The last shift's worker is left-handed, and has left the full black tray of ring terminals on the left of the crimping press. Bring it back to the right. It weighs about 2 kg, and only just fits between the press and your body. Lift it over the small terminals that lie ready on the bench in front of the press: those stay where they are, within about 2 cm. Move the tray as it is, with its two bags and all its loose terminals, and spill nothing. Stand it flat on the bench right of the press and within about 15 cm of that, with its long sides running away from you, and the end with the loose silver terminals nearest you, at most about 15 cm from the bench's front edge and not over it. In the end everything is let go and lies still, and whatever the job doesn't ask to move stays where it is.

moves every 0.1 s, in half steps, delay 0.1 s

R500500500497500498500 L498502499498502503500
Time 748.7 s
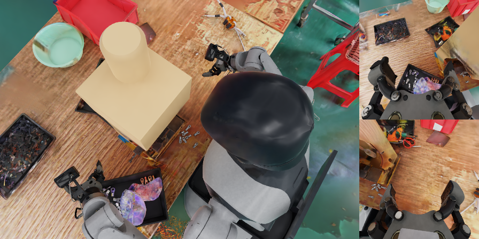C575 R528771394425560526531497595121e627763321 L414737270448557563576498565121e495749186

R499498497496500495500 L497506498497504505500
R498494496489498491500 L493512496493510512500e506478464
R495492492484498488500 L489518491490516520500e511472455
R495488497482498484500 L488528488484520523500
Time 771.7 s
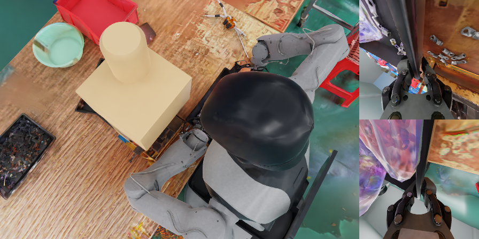C575 R592822380494586449553546571009e639705378 L529824332509585552450549429011e472734251

R517504541503498499492 L533500538
R511502528 L526498527
R505508515 L518504516503500495490
R501512510501500498492 L515510509505498496490
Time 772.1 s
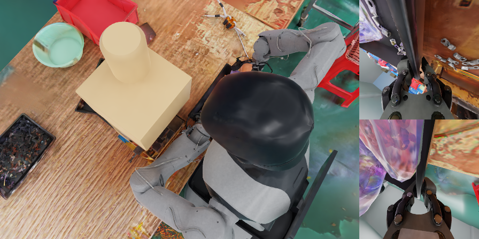C575 R594824386495586450552545573009e636706381 L532826337509585552450549429011e476736255

R501512505 L515512507505500496490
R501508503 L513510506505500496490e506502506
R500506504503500499492 L512506507505500496490
R500506504 L512504507
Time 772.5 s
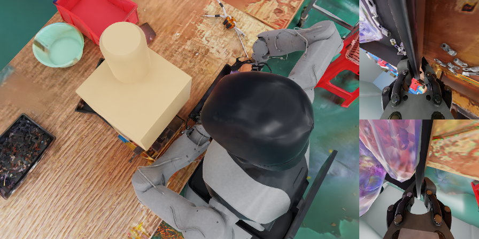C575 R595826386496587451553544573009e634706382 L532829337510584553451550429011e477737256

R498508503 L510504506
R501508503 L513506506503500495490
R501504503 L513502506503500495490
L512496503503500495490
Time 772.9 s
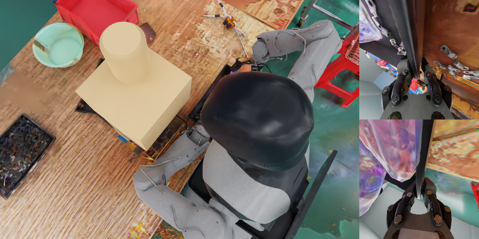C575 R595827386496587451553543573009e633706383 L532831338510584553451551429011e477737256

L511494504
L511494504
L511494504
L511494504
L511494504
L511494504
L511494504
L511496504503500495531
L511500504503500495531
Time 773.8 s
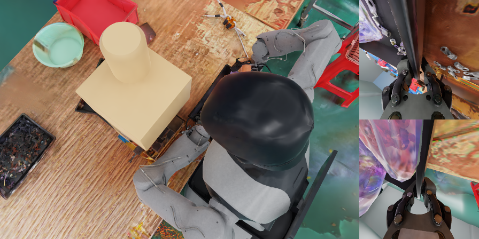C575 R595828387497587451553543573009e633706383 L533831338511584554451552430017e477737256

L509488494502500497524
R496498500 L504476481501500498506
R496498500 L499458471
L494448464
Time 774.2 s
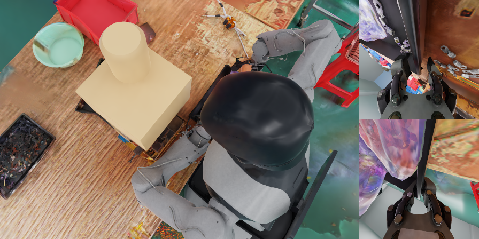C575 R595828387496587452553543573009e633706383 L533826335511583554451552430040e474735253

R501498505501498498492 L486452457
R506498513505498496492 L480460453
R517498529508494495492 L473468448
R528496543508492495492 L472472446
